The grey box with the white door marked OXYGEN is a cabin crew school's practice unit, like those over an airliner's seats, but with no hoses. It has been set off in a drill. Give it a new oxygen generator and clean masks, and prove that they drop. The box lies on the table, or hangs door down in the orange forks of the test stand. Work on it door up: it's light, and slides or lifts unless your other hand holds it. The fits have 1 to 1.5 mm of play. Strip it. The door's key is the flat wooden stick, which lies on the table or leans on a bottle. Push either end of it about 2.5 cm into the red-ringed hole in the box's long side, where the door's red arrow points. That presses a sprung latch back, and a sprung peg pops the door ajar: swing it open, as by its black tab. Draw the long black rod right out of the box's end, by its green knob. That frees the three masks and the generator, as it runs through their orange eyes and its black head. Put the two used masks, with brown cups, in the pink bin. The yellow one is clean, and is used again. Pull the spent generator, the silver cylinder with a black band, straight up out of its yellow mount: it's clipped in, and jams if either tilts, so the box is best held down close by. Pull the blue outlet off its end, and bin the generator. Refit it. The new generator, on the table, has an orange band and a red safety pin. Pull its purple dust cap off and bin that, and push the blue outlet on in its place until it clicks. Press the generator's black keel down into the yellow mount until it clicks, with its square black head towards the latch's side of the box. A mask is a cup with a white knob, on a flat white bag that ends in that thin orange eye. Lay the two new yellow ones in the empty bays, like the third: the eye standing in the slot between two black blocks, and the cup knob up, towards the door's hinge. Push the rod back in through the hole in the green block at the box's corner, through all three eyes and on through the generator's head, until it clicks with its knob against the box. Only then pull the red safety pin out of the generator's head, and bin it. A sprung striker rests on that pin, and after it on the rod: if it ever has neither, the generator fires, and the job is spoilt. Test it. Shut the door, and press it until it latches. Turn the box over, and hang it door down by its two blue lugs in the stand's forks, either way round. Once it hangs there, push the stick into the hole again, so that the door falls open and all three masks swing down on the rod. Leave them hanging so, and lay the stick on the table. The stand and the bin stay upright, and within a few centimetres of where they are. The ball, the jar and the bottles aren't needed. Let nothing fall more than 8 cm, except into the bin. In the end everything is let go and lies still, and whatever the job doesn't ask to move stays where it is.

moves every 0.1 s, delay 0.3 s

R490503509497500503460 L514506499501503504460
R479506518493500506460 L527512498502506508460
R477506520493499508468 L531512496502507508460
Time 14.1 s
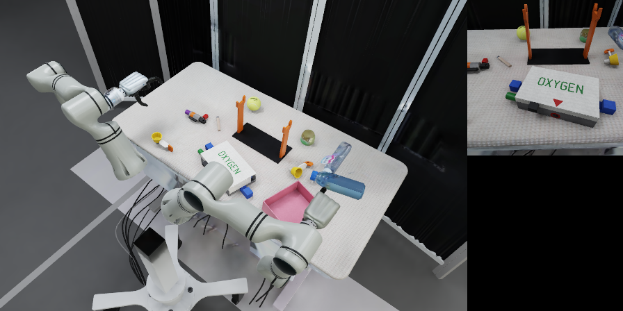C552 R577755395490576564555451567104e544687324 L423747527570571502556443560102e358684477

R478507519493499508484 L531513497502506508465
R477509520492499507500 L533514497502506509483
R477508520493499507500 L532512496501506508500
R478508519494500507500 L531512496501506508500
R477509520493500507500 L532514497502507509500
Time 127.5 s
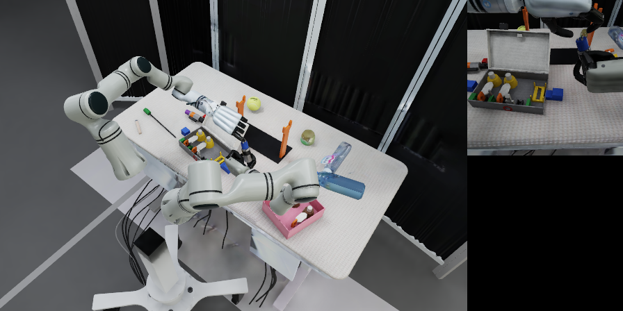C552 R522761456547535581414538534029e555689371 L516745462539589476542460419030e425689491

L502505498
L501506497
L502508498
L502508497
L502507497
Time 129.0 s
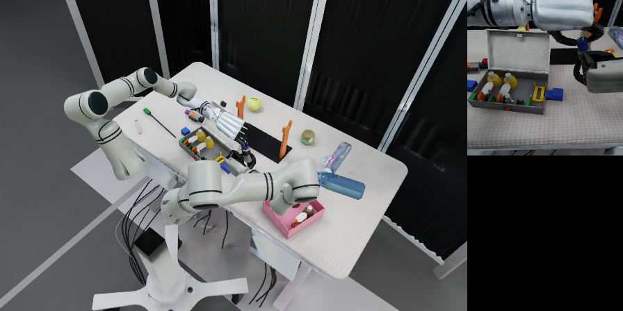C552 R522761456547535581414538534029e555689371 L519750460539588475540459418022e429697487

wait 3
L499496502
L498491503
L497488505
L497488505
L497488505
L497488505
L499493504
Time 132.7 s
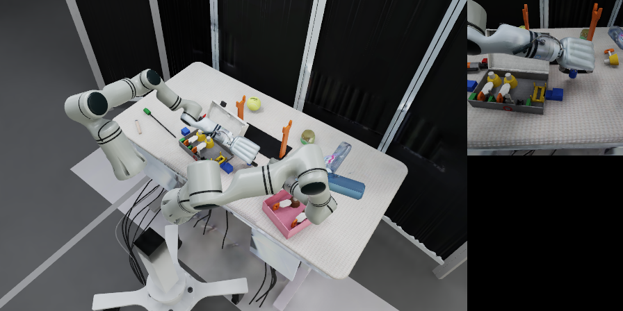C552 R554764426528595516425511565029e555668364 L525784466511599511573500432022e433698485

R509502478490508510490
R507503478490508510490
R506504477490508511490
R507505477489508511490
R503513485493504507490
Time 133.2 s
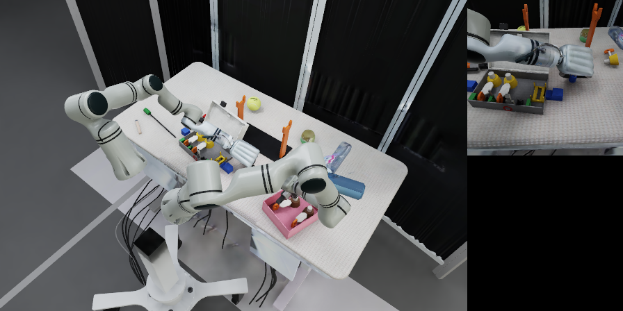C552 R559766416510599495433510574029e554666365 L525788466511599511573500431022e434701483

R501518494
R497517497
R499513499
R500510500500501500490
R500509500
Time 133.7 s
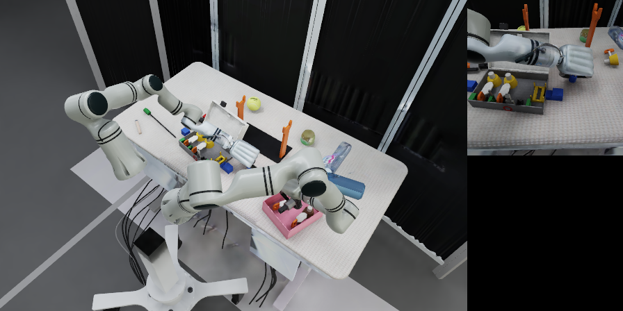C552 R561771407494598481439512579029e555671365 L525788466511599511573500431022e434701483

R500508500
R500507500
R500507500500500501490
R500507500
R499504500
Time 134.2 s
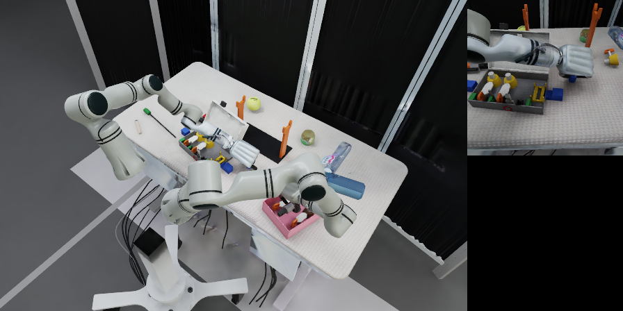C552 R561776407494598481440512579029e556675365 L525788466511599511573500431022e434701483

hold
hold
hold
hold
hold
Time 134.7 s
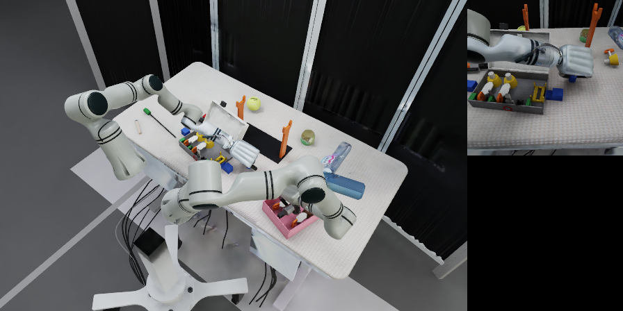C552 R561778407493598481440512579029e556678365 L525788466511599511573500431022e434701483

R500500500500500500521
R500500500500500500521
R500500500500500500516
R500500500500500500505
hold
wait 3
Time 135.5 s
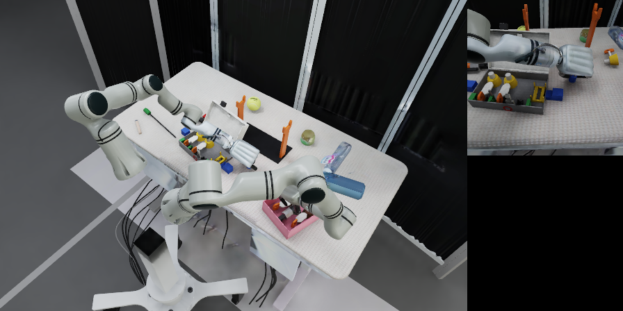C552 R561778407493598481440511579037e556678365 L525788466511599511573500431022e434701483

hold
hold
hold
L500500500500500500539
L500500499500500500539
L500500499500500500526
L500500500500500500507
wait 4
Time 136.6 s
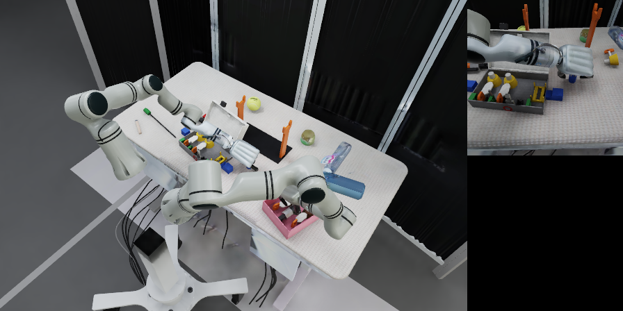C552 R561778407493598481440511579037e556678365 L525788466511599511573500431049e433700484

hold
L500478500
L499456500
L489448509496494500500
L476455516493490501500
L465463521491487502500
L464465522490486502500
L466473521491487502500
L470479519494489501500
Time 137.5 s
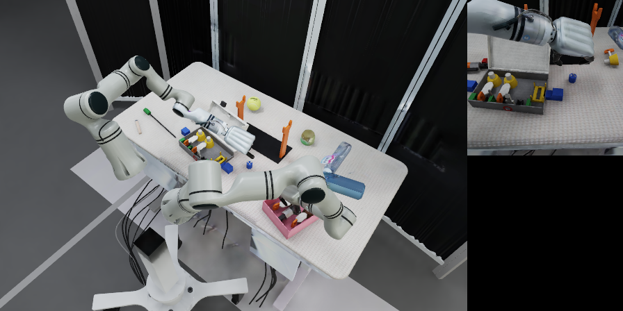C552 R561778407493598481440511579037e556678365 L518769468509599505578496437049e422688492

L472482516494490502500
L472485517494490502500e469484500
L471487519494490502500
L470489519494490502500
L470491520496490502500
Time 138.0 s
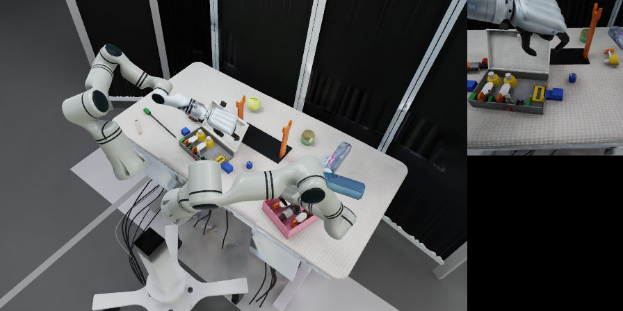C552 R561778407493598481440511579037e556678365 L502757477506600493589491455049e400680496

L469495520496489502500e470490493
L470495520496489502500
L471498521496489502500
L472499522497488502500
L473500521497488502500
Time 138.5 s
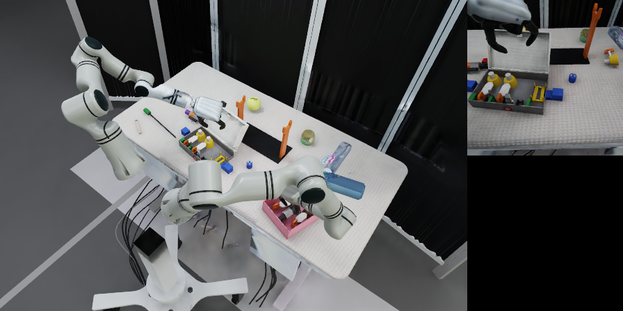C552 R561778407493598481440511579037e556678365 L487753486504599484596491473049e386673493

L473503521496487502500
L474505524497486502500
L479504520497488502500
L481505521497487501500
L480508525498485501500
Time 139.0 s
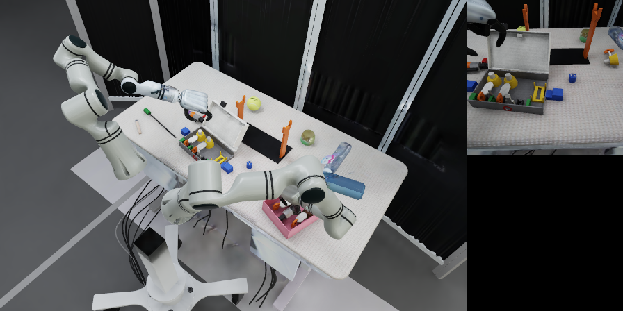C552 R561778407493598481440511579037e556678365 L474754496504598480600494492049e376669489

L484508517497488501500
L487509518498488501500
L487511525499484501500
L490514527498481501500
L494515525498481501500
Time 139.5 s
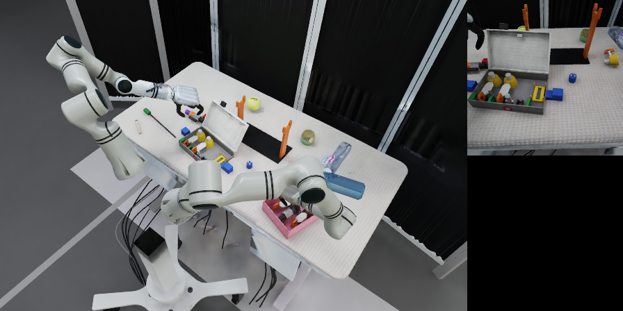C552 R561778407493598481440511579037e556678365 L463757506507597477599497515049e373668487

L498515524498481500500
L501515524499481500500
L505515523499482500500
L508515521499482500500
L510515520499482500500
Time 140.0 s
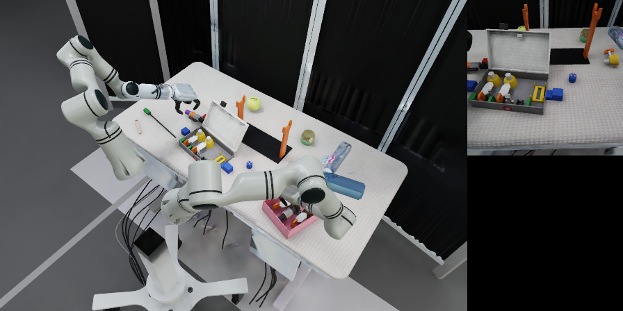C552 R561778407493598481440511579037e556678365 L459765521513597478588499548049e382671492

L511514518499483499500
L507509511500489500500
L504511505500495500500
L504513503500497500500
L503513502
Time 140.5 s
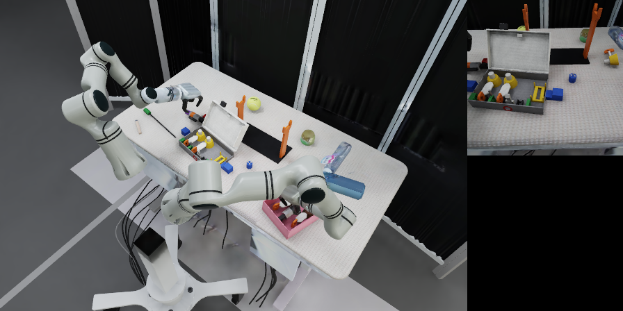C552 R561778407493598481440511579037e556678365 L462772531519597482569500572049e395678495

L502511502500498500500
L501509502
L501508501500498499500
L501507501
L501507502
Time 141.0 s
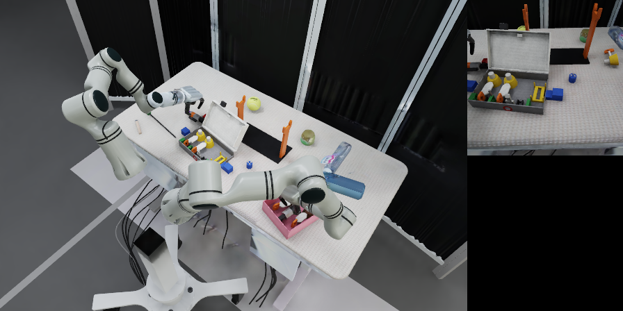C552 R561778407493598481440511579037e556678365 L463778533519597483565500576049e399684496

L501507502500498500500
L500505501
L500502499
hold
hold
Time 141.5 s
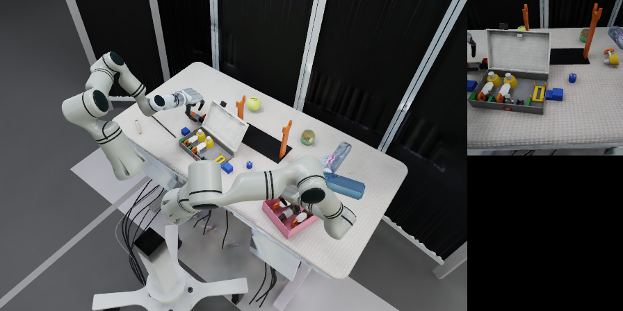C552 R561778407493598481440511579037e556678365 L464781534521596484563500578049e401688495

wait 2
L501506501
L501511501
L501512500500499500500
L500508499
L500506500
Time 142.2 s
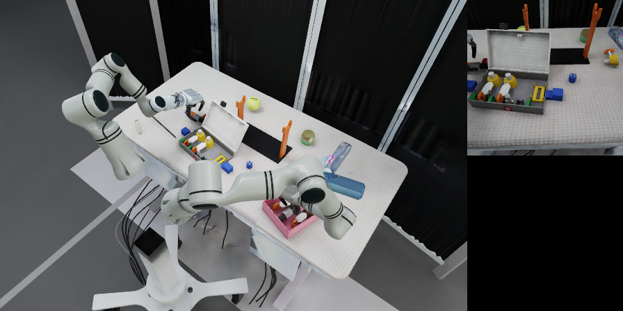C552 R561778407493598481440511579037e556678365 L464782534521597484563499578049e401689495

L499506501
L499508501
L499508500
L500508500
L500505499
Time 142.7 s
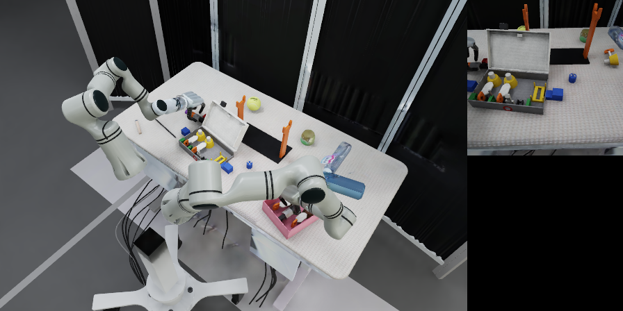C552 R561778407493598481440511579037e556678365 L464786534521597485562499579049e402693494

L500503499
hold
hold
hold
hold
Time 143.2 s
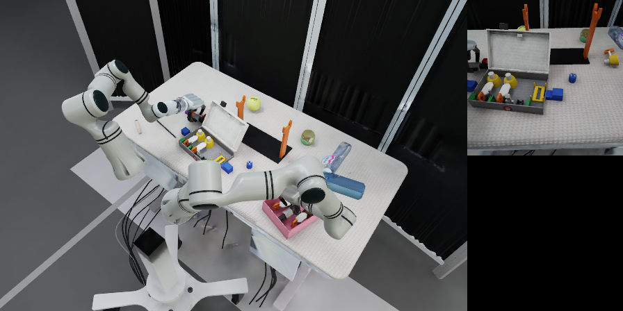C552 R561778407493598481440511579038e556678365 L464789534521597484562499578049e403695494

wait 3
L499500500500500500460
L500500500500500500460
L500499500500500500468
L500499500500500500468
L500500500500500500468
hold
hold
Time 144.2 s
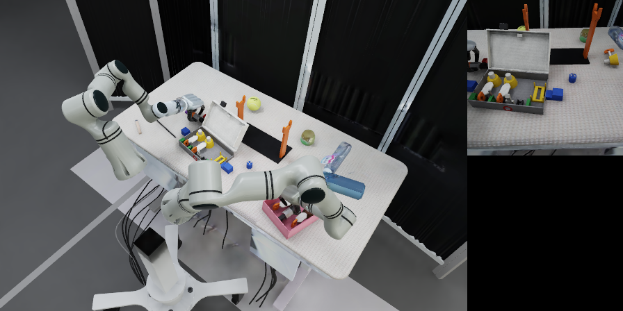C552 R561778407493598481440511579038e556677365 L464789534521597484562499579038e402694494

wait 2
R500478502501500499500 L500477500499499500490
R500456503501500497500 L500456499
R501467512506497491500 L500459501495494498490
R500490518509495486500 L496477498490489498490
R497501520509495486500 L495488494487487498490
R498500521510496486500 L497490492487488497490
R495501521510496486500 L498489492487488497490
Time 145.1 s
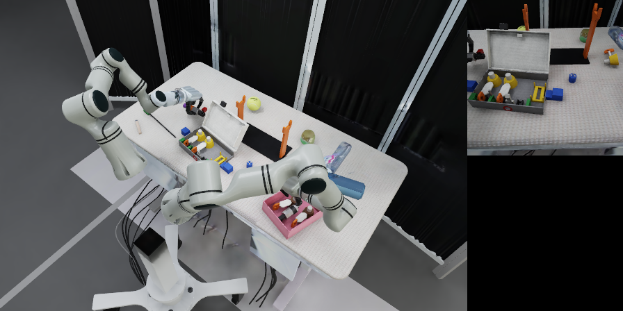C552 R561767410503599487438512578038e554667364 L463777533523595479557504582038e401683496

R493501522509496486500 L498490491487488497490
R491500525509495487500 L500489491488487497490
R488500526509495487500 L499490490488487498490
R485500528509495486500 L500490489487488497490
R482500529508495487500 L501490489487488497490
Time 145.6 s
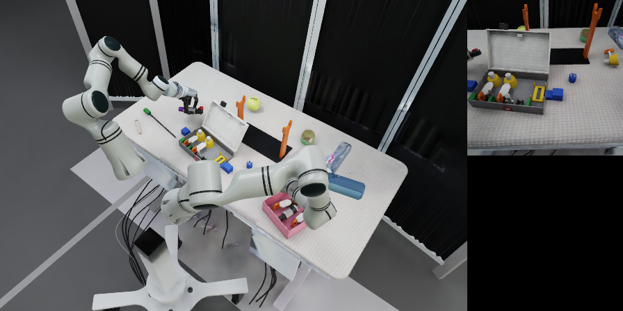C552 R559767422530595507434515574038e554667362 L460773528533587463538523590038e402672496

R480500529508495488500 L502490490488488497490
R479500528508495489500 L504491489489488497490
R484500520505497493500 L503494492493492498490
R482500519504498493500 L503495492493493498490
R479499524505496490500 L502494491491492498490
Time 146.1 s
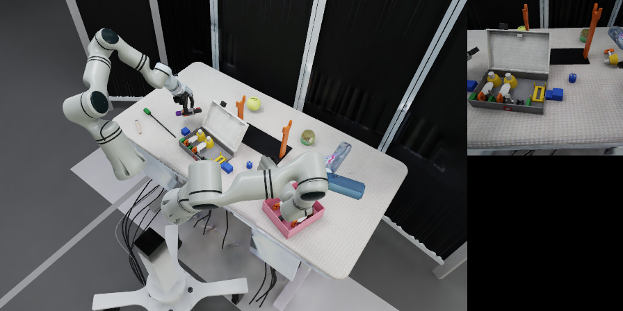C552 R550766438553581527431521569038e556673363 L459769522545576453519543588038e403665495

R477500522505496493500 L503494492492492498490
R478500522505496493500 L505495492493492498490
R474500523505496492500 L504495491492492499490
R471499523505495492500 L504495490491491499490
R470499522505495493500 L505496490491491498490
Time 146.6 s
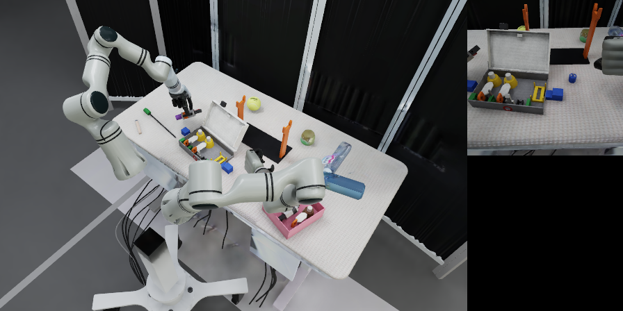C552 R541766449563567539430527566038e556682365 L460767518555567450508555583038e403663494

R470499521505495493500 L505497489492492498490
R468499521504495493500 L505497489492492498490
R480500512502497496500 L503498493495495499490
R478499511502497497500 L503498494494495499490
R473498514504495493500 L504498491492493499490
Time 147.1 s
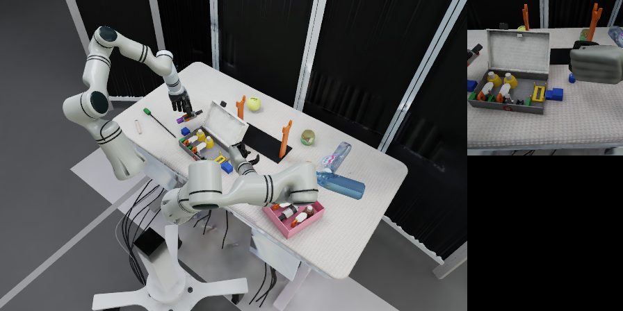C552 R528765459569553550429532563038e555692370 L462766513563559450499566575038e403663494

R465498517505494493500 L506497489491491498490
R479499510503497496500 L504498492495495499490
R479499508502497497500 L504499493495495499490
R472498510504495493500 L505498491492493498490
R463498511505494493500 L507498489491492498490
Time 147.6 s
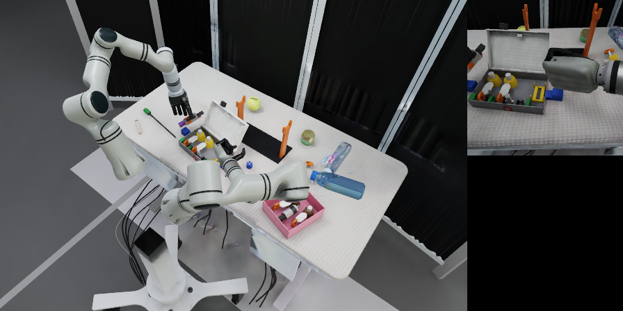C552 R514764467570540559428537559038e551700378 L464765508571551451491575565038e403665495

R478500507503497496500 L504499494495495499490
R477501504502497496500 L505498493494495499490
R471500505503495493500 L506498491492493499490
R462500505504493494500 L508498489491492498490
R478500503503496496500 L505499493495495499490
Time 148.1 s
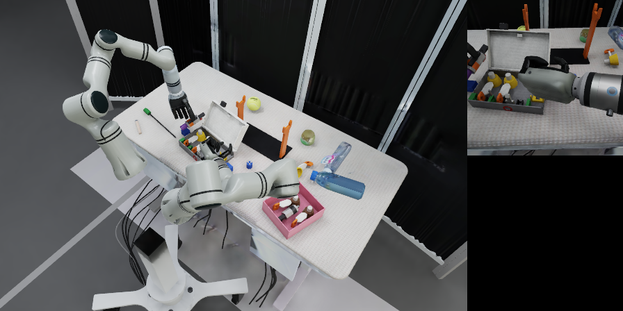C552 R501763472569529566428540557038e546707385 L466764505577544454487582556038e403667495

R477500500502496496500 L505498494495495499490
R470499499504495494500 L507498491492493499490
R462500498504493494500 L509498489491492498490
R477501499502496496500 L505499493495495499490
R479501498502496496500 L505498494495495499490
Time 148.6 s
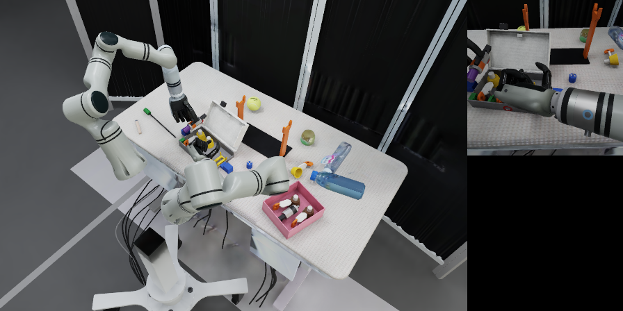C552 R487763473566517574428544554038e540712391 L469763501583537458483588544038e403669495

R476500497503495495500 L507497494494494499490
R473501495503495496500 L507498493493495499490
R479501496503496496500 L505498494494496499490
R484501497502497497500 L504499495496496499490
R489500502502497497500 L505498495496496499490
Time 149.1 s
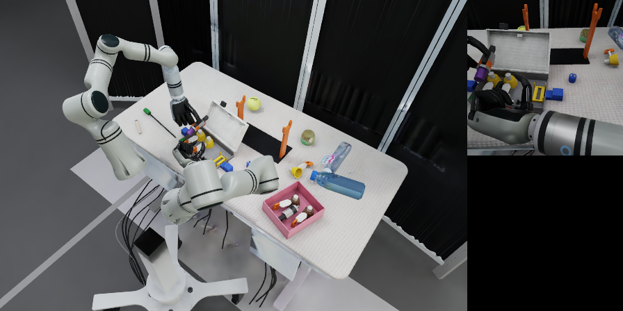C552 R474763472560508580427547550038e533716396 L472763498588531464480593531038e403672496

R492500506501498497500e493497510 L506498494495496498490
R493500506501498498500e494496510 L506498495495496499490
R494498506502498498500 L504499496496496499490
R495499506502498498500 L504498496496497499490
R494499506502498498500 L504498495496497499490
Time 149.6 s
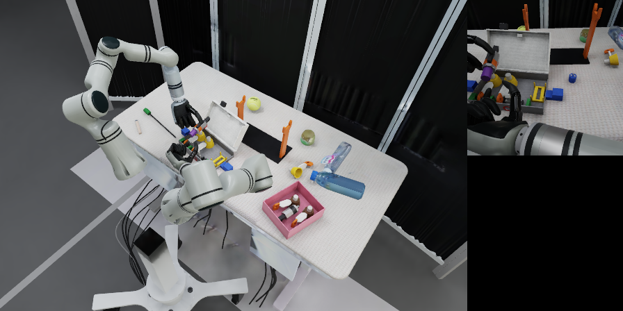C552 R467763472556502583428550548038e529718398 L474762495591527468480595522038e403674496

R494499505501498498500 L505498496497497499490
R496499503 L503499497
R498499501 L502499498
L501499498
L501499499
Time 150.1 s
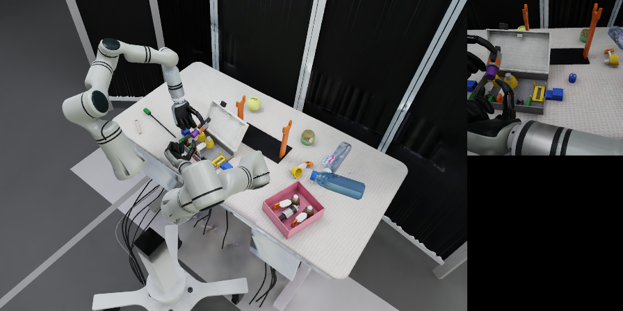C552 R465763475554499584428551547038e527717401 L476762494593524472479597516038e403676496

hold
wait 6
R504500506501500502495
R506500512501500503495
R508499513502500502500
R504499507
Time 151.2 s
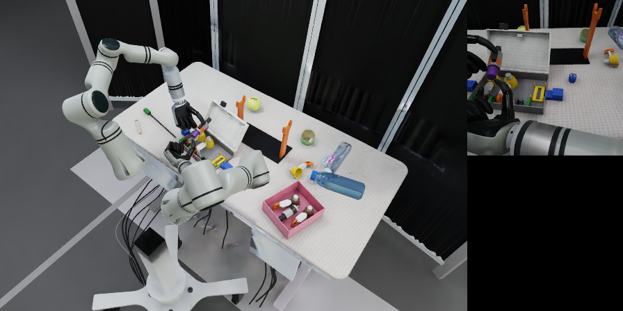C552 R465763476554499584428550547038e527717401 L476761494593524472480597515038e403676496

R503499505
R504500506
R505499507
R504499506
R504500506
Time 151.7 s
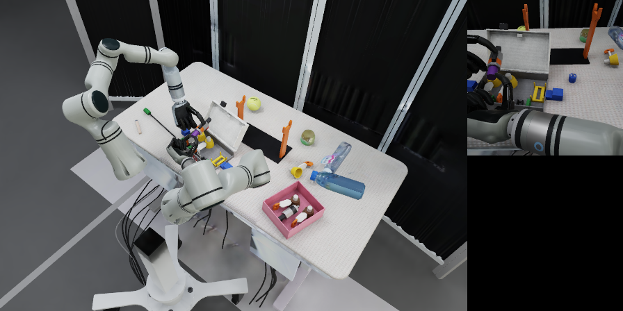C552 R467763480554499584426548547038e528716401 L476761494593524472480597515038e403676496

R504500506
R503499504
R501499501
hold
hold
